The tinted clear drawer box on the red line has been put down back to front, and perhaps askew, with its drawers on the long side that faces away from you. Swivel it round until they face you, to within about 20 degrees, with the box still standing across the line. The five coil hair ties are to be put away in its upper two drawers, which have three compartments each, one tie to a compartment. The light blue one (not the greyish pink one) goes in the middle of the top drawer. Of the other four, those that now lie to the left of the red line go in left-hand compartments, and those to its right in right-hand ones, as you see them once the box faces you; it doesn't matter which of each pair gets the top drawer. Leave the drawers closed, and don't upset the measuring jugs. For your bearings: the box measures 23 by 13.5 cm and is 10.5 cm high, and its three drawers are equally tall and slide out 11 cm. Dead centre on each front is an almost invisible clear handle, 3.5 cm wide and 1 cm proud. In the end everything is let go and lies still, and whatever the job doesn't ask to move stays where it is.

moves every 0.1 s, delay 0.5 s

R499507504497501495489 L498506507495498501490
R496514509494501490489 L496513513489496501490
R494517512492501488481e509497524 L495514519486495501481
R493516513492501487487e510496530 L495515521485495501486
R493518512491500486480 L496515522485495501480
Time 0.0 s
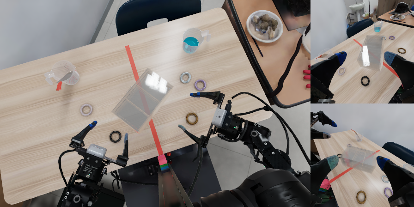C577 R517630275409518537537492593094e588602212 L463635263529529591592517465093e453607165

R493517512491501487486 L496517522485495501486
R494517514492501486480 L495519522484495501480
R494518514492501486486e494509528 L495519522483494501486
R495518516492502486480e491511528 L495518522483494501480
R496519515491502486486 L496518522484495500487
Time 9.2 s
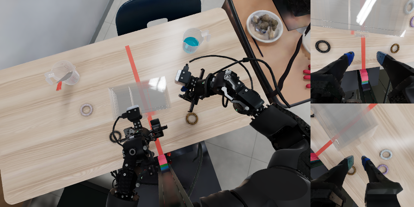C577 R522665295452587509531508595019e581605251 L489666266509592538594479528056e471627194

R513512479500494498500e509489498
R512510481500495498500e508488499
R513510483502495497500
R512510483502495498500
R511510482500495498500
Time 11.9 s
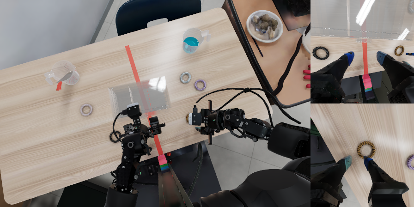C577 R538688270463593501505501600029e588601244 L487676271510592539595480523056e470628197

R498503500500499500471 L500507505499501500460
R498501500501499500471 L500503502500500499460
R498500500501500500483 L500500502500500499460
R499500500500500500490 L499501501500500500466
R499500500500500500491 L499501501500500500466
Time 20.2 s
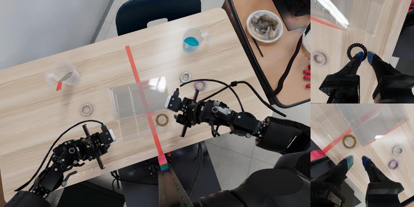C577 R517663281459590517537499593023e584603248 L450675250533593516547499412010e421597199

R510518532501513502500 L526497508501499499490e503507511
R509519533501514502500 L528498508e504509511
R506511522501509502500 L517498506
R506510519501508501506 L515497505
R506511522502508502506 L513498505
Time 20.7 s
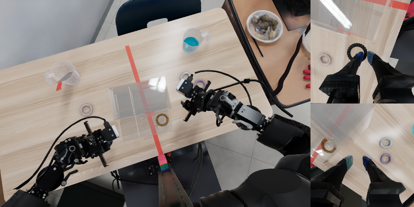C577 R525669295462588528557499582024e583605247 L456672253531593518549501413010e421598200

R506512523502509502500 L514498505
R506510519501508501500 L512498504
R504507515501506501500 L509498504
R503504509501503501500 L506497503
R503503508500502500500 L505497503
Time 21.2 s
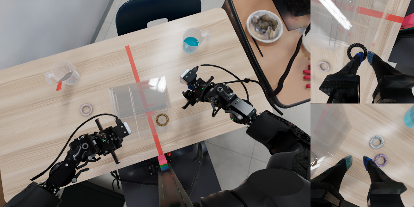C577 R527676306464587535570500571028e578609249 L465672256531593519550501413010e423601204

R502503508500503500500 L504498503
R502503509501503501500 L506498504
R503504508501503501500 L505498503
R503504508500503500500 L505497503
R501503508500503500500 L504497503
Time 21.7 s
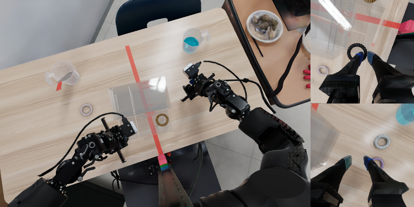C577 R529680312467586539576500565029e574612251 L469672256532593518549500413010e425603205

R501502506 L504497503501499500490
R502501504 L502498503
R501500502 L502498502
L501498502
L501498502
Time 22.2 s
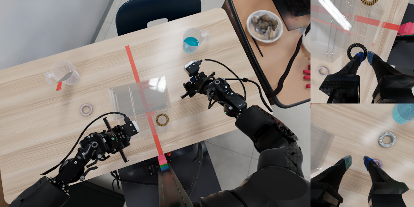C577 R530682315468586541579500561029e572612252 L471672257532593518549500413010e425604206

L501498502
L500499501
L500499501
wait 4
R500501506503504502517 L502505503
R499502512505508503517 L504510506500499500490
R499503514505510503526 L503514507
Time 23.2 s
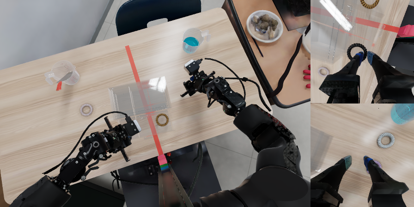C577 R530682316468586541579500561029e570613253 L472671257532593519550501414010e426605207

R500504514504510502518 L500515506
R501503515505510503527 L498517505
R500502516506510503518 L498519503
R501504514505510502525 L498516502e508510499
R500503514505510502517 L498513500e507508498
R501502509503506501510 L499507500499498500514
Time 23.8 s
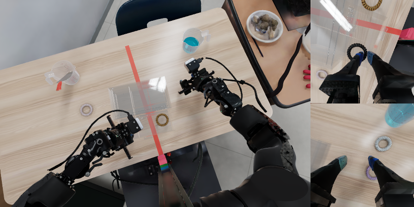C577 R529683322469581550586500552060e567615253 L473675260532593520551501414010e428607208

R502501503 L498503500500499500509
R503500500 L499501500500499500507
hold
L499502500
hold
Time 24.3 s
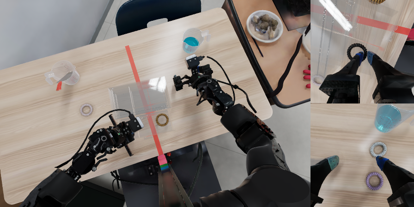C577 R528684328474575561592500539093e562617254 L473682261532593519551501414012e430610209

L498490499
L496478499
L499474490499496498493
L502477481498493497493
L506488468496490495490
L509496463495488494493
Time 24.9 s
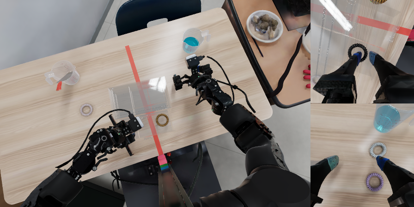C577 R529684328474575561592500539093e561617254 L473681261531593519552500414019e430610208

L508500470496491495500
L506505480498490496496
L504510487499486496500
L502517491499483497500
L500521498500481498500
